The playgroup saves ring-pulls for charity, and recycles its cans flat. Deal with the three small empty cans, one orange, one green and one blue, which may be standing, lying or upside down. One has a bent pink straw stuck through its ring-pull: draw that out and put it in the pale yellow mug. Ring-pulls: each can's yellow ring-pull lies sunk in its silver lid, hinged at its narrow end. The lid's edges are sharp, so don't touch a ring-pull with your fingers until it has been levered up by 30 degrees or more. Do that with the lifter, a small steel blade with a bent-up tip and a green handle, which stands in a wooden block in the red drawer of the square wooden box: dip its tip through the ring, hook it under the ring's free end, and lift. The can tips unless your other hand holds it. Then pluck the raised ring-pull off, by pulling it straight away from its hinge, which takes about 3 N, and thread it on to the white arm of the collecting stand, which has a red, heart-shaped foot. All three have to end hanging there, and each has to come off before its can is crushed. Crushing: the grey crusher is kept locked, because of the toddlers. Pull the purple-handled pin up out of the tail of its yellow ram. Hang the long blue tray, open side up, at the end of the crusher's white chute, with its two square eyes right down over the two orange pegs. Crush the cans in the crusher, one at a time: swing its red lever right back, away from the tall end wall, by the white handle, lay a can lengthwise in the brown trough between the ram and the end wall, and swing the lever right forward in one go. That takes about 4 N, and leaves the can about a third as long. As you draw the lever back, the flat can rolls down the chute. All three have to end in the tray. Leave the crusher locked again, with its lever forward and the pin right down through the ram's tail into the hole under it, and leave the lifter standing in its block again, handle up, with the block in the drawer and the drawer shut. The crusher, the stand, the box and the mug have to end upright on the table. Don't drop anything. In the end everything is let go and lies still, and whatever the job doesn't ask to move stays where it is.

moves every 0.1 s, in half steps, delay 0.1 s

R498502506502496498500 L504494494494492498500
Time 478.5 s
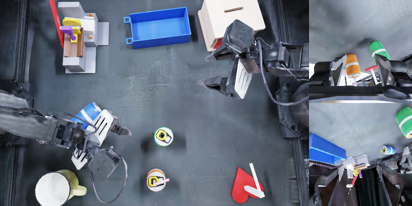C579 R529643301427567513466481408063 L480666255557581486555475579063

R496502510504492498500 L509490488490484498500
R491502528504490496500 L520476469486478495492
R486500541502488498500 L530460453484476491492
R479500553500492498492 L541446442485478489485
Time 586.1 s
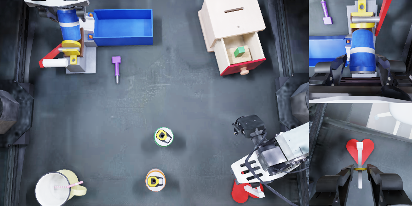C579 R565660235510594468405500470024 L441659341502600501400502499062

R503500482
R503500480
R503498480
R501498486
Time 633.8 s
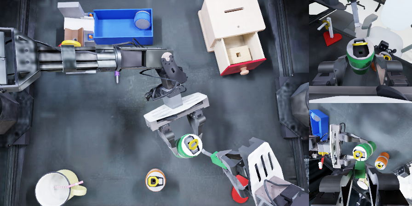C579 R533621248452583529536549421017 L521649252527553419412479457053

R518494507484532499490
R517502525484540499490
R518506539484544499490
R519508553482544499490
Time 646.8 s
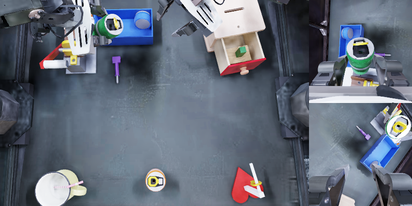C579 R504632325455589498436469571042 L471642327532591526510524403053

R430472494495522514500
R436474493495520512500
R444478495495520512500
R450480495498518510500
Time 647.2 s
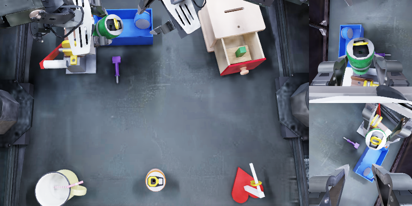C579 R494628325450586502449468580042 L471642327532591526510524403053

R462484492500512508500
R468486492498512508500
R472488493498514510500
R474488493498514510500
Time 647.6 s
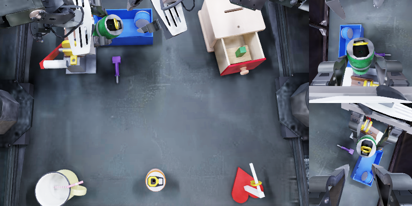C579 R488626326446584506460468586042 L471642327532591526510524403053

R476490493500512508500
R476490491500510508500
R482492493500506504500
R482492491498512508500
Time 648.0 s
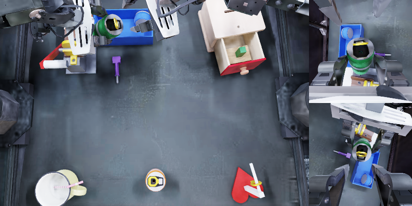C579 R485625326443582510469468589043 L471642327532591526510524403053

R480490491495520512500
R484494491498514510500
R493498486
R499502490
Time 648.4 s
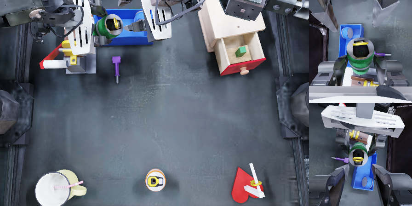C579 R482624326440579514480468593043 L471642327532591526510524403053

R501500490
R501500490
R501500490
R500496492
R500496494
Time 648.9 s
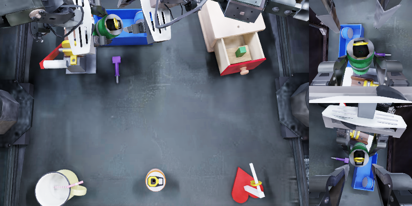C579 R482624325440579514480468593043 L471642327532591526510524403053

R500494496
R500492500
R502496500
R500496500
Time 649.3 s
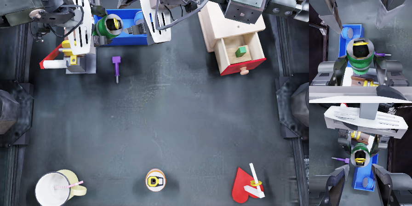C579 R482624325440579514479468592043 L471642327532591526510524403053

hold
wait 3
R496504500500504494500
R492508500501506490500
R484518501500504492500
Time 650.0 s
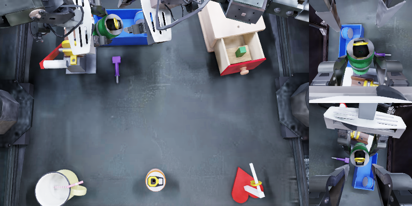C579 R483623325441580515481468593043 L471642327532591526510524403053

R480532503500502492500
R484526505
R484522505
R484522505
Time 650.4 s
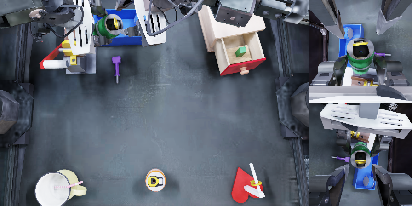C579 R481626325444581516481469593043 L471642327532591526510524403053

R484524505
R486520505
R486518505
R484520505
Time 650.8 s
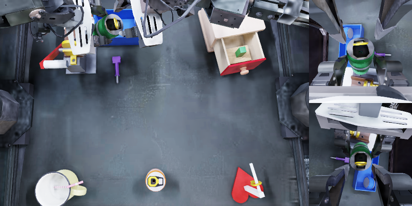C579 R479628325445582516481469593043 L471642327532591526510524403053

R484522505
R486518505
R490514503
R492508502
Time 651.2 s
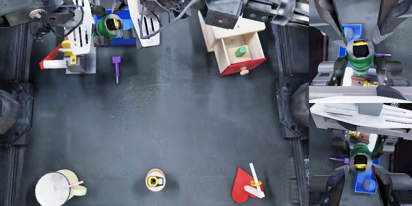C579 R478630326445582516481469593043 L471642327532591526510524403053

R494508502
R494510504
R494510502
R494504502
R498502500
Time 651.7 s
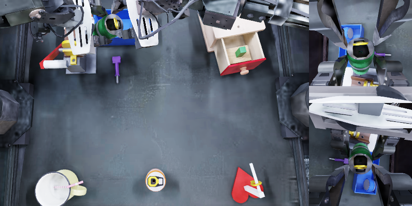C579 R477631326445582516481469593043 L471642327532591526510524403053

R500502500
hold
hold
R500500500500500500460
R500500500500500500460
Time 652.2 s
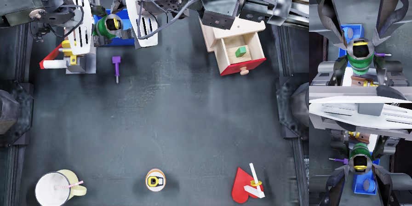C579 R477631326445582516481469593029 L471642327532591526510524403053

R500500500500500500471
R500500500500500500476
R500500500500500500476
R500500500500500500476
R500496500
R500490498
R498484492
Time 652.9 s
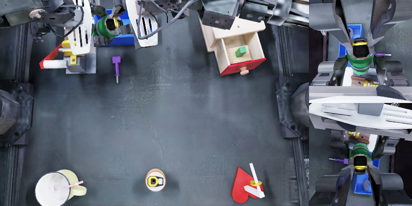C579 R477631326445582516480469593024 L471642327532591526510524403053

R498476492
R497466488
R497458484
R497454482 L498504498
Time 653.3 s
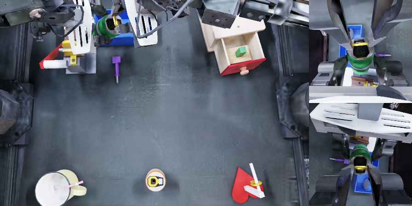C579 R477628325446582516481469593024 L471642327533591526510524404053

R501452482
R503464488
R502478494
R502484498
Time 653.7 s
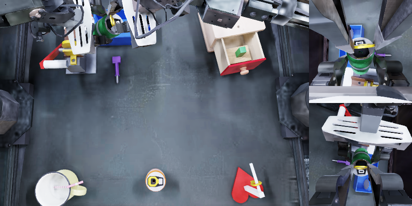C579 R476623323446582516480469593024 L471642327533591526510524404053

R502486498
R504488498
R504488500
R502488498
R502488498
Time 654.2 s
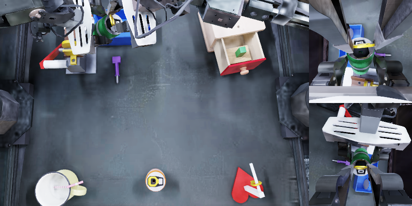C579 R476623323446582516480469593024 L471642327532591526510524403053

R502492500
R500494498
hold
hold
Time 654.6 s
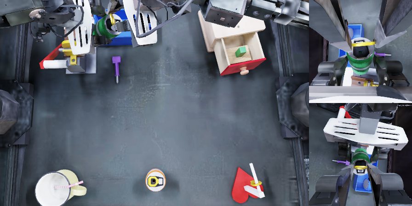C579 R477622323445582516480469593024 L471642327532591526510524403053

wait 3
R502504490502492498490 L494498502504508504490
R505506480502482496490 L488496503505514510490
R514514461502470492490 L480494505509524516490
R523526447503464486490 L476488509511530521490
R531534433503462484490 L475482515513532521490
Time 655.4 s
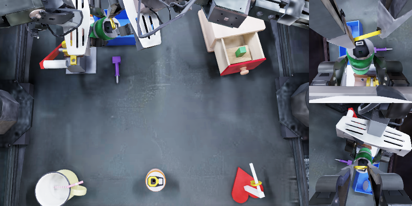C579 R478622318445583510466467588024 L468644326527593525494528404053

R538536426503460484490 L475478519513530519490
R529528445501474488490 L485478515509520510490
R533530450499476490490 L485478515509518510490
R541534444499472488490 L483478515511522513490
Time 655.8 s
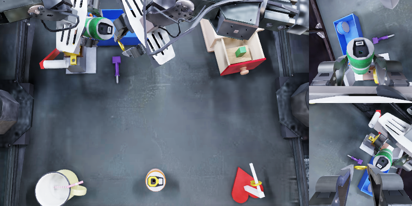C579 R483625307450586501448469579024 L464643327520594526475531408053

R539532448499474488490 L483476515511520511490
R543534444499472488490 L483476515509520510490
R549536442499470488490 L483476517511522511490
R549538444499474488490 L483476517511520511490
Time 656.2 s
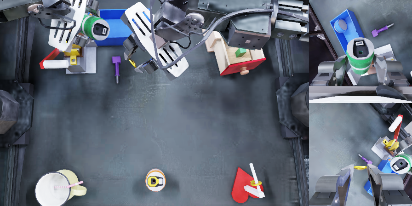C579 R490629298455589493433471569024 L460643328515595528458532415053

R553536443499474488490 L481476517511522511490
R557538443499472486490 L481476515511522513490
R557540445497472486490 L483476515511522511490
R561542447497472486490 L483476515511522511490
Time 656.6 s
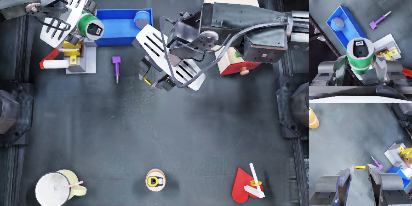C579 R497632289460591487423475558024 L457642329511595530445531422053

R565542445497472486490 L483476515511522511490
R565540445497472488490 L481480515511522513490
R569542447495472486490 L481480515511522513490
R571544449495472486490 L479482513511522513490
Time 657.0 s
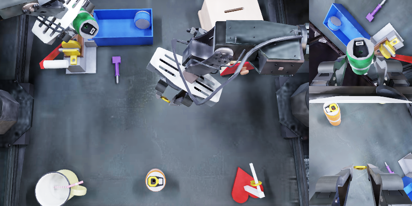C579 R509636279469593479412480542024 L454641331507594534431529434053

R573544452495474486490 L479484511511522513490
R575544450495472486490 L477488511511522515490
R577544452495472486490 L478488509511524515490
R576544454495472486490 L480488507511524515490
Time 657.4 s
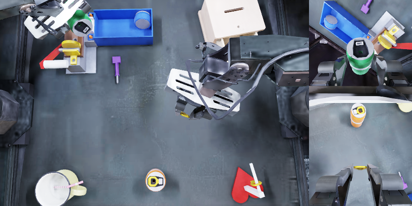C579 R520640271478593472405485527024 L451640333503592538420525446053

R578544456495472486490 L480490507511524515490
R580544458493472486490 L478492507509526516490
R580544462493472486490 L482492507509526514490
R580544462493472486490 L480492509511524515490
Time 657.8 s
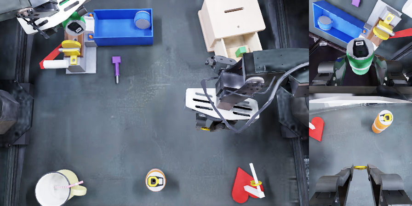C579 R531644264486593467401489512024 L447640334501591541411520458053

R582544462493470488490 L480492509511526517490
R578542466493474486490 L482492507511524515490
R578542468489472485490 L480496507511526515490
R578542470489470485490 L480498509511528517490
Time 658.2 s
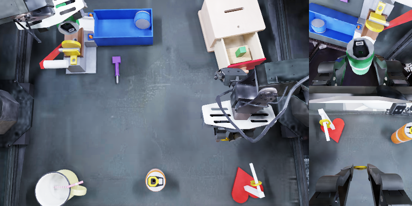C579 R543648258495593462400493495024 L444640335498589546405512472053

R567538473491474488490 L484500509511524515490
R559536473491478488490 L486508507509520512490
R551532475489480487490 L488512505509520510490
R545532478491484488490 L490514505508518508490
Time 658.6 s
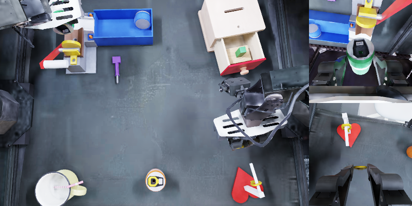C579 R554652253505590457403495478024 L440643336497586551401503487053

R539528482493488490490 L492510506508514506490
R531524482495492490490 L494510504506510504490
R525522483497494490490 L498510504504506502490
R521520483496496492490 L500510504504506500490
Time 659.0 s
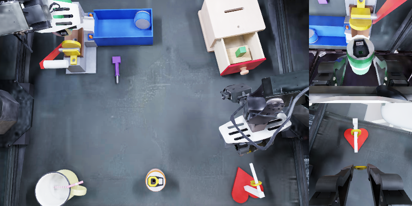C579 R558654251510589455404496472024 L439646336497585553400501493053

R519520483496498492490 L498512504
R519520485498498492490 L498514502
R517518485498498492490 L500512502502502502490
R517518489498498492490 L500508504
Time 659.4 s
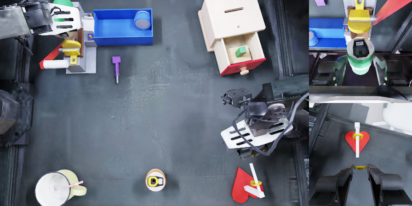C579 R559654248510588454405495470024 L439648336498585553400500495053

R514518495498500492490 L502504504
R512518499499502490490
R512518499498502492490
R512518499501502490490
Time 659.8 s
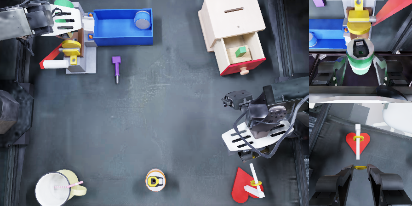C579 R559655248510588454405495470024 L439649336497585553400500496053

R512518499500500492490
R508514498500500492490
R506510498
R504506500
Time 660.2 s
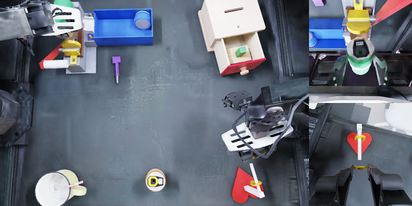C579 R560656248513588454405498470024 L439649337497584554400499496053

hold
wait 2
R500502498 L502500502
R500502496 L504502502502500498490
R502504490 L506502502
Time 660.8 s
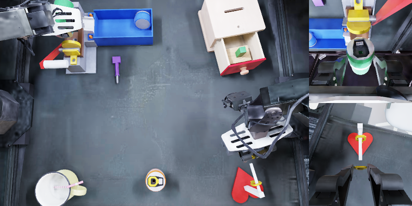C579 R561657247514588454405499470024 L439649337497584554400500495053

R505504488 L504502502
R507504480 L500508500
R507504474 L498512500498500504490
R509506470 L498518498498498504490
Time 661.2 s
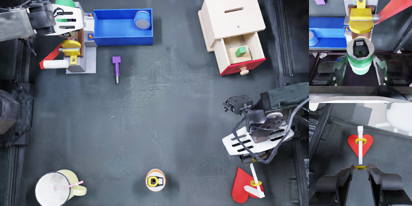C579 R561658245514588454405499470024 L440650337498584554400500496053

R510506468 L498524498496498506490
R510504468 L496530498
R512506469 L498536498500500500490
R509506472 L496538498
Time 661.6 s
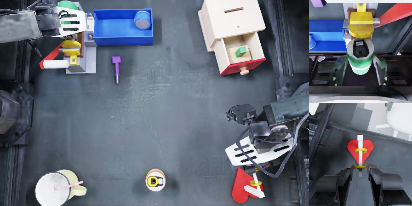C579 R563659239514588454405499470024 L440653337496584553400498495053

R507504478 L496536498
R505502484 L494530498502502500490
R502502490 L494522498
R502502494 L496518496
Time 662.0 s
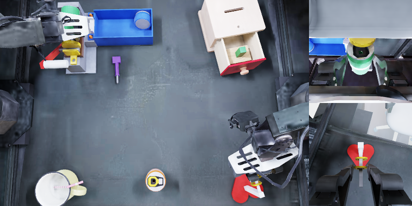C579 R565659235514588454405499470024 L440659338497584555400500495053

L494520496
L494522496
L492522496500502500490
L494518496
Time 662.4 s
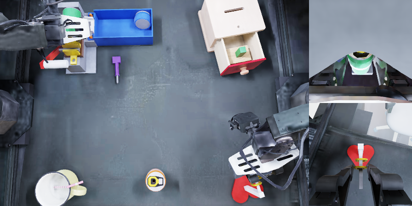C579 R565659235514588454405499470024 L440662338498583555400500495053

L494512496
L494508498
L494506498
L492506498
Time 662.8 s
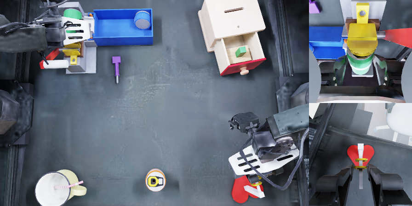C579 R565659235514588454405499470024 L440662338498583555400501496053

L492506496
L492506496
L496502498
hold
hold
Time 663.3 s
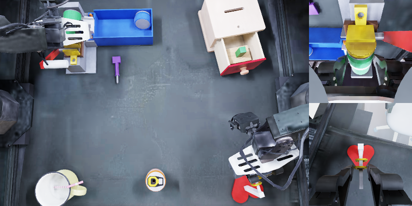C579 R565659235514588454405499470024 L439663337498583555400500496053

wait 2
R498500500498500500516 L498500500500500500514
R498500502498500500516 L498500500500500500511
R498500502500500500514 L500500500500500500509
hold
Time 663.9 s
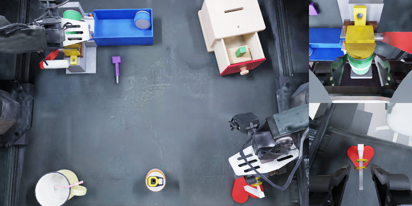C579 R565659235514587454405499470039 L439663337498583555400500496062

hold
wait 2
R496486508 L500486492
R495474514 L501474484
R491460526502500502500 L503454472
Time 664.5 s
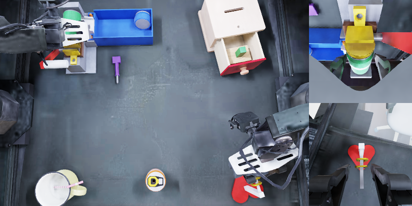C579 R565659236515588454405500470039 L439663336497584555400500495062

R488452535506502504500 L508442466
R489460556512504507500 L509436472500506500500
R490468572516504509500 L509436478498512502500
R491478566514504509500 L509448486496510500500
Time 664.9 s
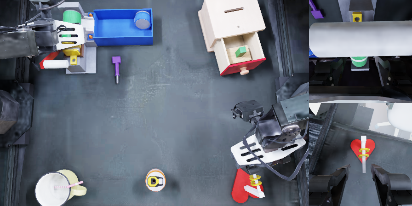C579 R564653243514590458405501470039 L438654331497584554400498498062

R493484568514502507500 L510452491496516502500
R494486574512500507500 L508452492494522504500
R496486582512502507500 L510450495494526504500
R496488584512502507500 L508452492492526504500
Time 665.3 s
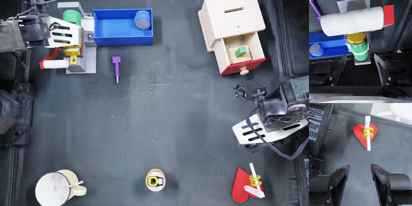C579 R563651258509594466404499472039 L439646328501586551401493513062

R498490584512502505500 L506456494492524504500
R498492584512502503500 L504458494492522504500
R500492584510502502500 L504462492492524504500
R498490586510502504500 L504464490492524504500
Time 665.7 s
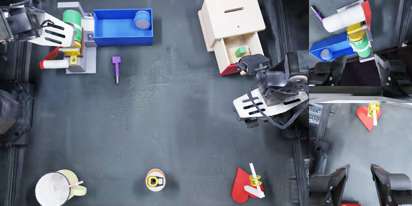C579 R564650273508596472404500473039 L439640325504589545405490530062

R496488584510502506500 L505466488492524504500
R496490586512502507500 L507470486492524504496
R494490586512502505500 L505474486492524504500
R496492586512502505500 L505476486492524504500
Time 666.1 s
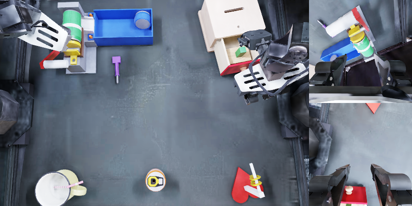C579 R564649288506597478404499474039 L439637322507592539412488546059

R496496586512502505500 L505476484492524504500
R496498588512502505500 L507478482492526504500
R494498588512502505500 L507480482492526504500
R494502588514502505500 L507484480492526504494
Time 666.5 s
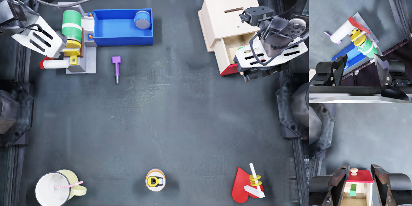C579 R564650302504598483403499474039 L439635318509594532422487561059

R496504588516502505500 L507486480492526504494
R496508588516502505500 L507486480492526504500
R494518584520502507500 L507488474490530505500
R494530582524502507500 L509490470490534505500
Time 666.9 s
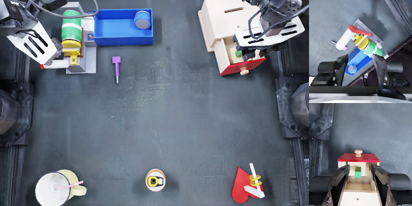C579 R564652317501600492403499476039 L438634314509597524434487574053

R495524556518502505500 L509490480492524504500
R499514526508500502500 L509492478492528504495
R502504508 L509494474490534505495
R500502504 L511498473488540509495
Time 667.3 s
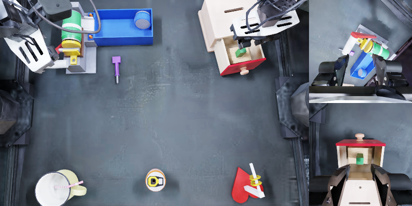C579 R563655323499600499403498477039 L438634310508598518448488585050

R502502502 L511500473486540509500
L511500477486540509500
L511500479486540509500
L511500485486538509500
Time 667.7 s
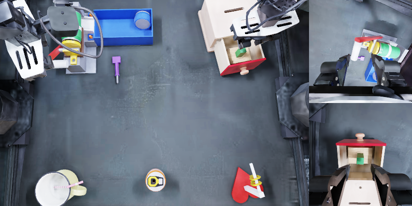C579 R563655323499600499403499476039 L438634305504600508475494597047

L510500491486536509500
L510502495490526505500
L508502500494516504500
L508516502496506502500
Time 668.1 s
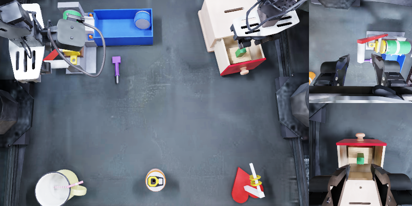C579 R563655324499600499403499476039 L438635303499600501494499600047

L510526504
L508534504
L506532502
L504528502
